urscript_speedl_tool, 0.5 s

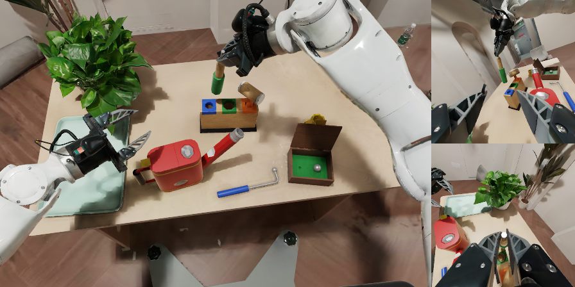R 20 495 507, -69 66 31, 29 -14 95, 9. L -180 562 362, 76 11 64, 54 44 -72, 54. Camera 817, 0 88 48, 100 0 0

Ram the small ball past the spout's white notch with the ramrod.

speedl(in_tool([0.100, -0.207, -0.078, -0.20, 0.57, -0.84]), a=5) # right
rq_move(255) # right
speedl(in_tool([0.066, -0.007, 0.135, -0.12, 0.49, 0.47]), a=5) # left
rq_move(89) # left
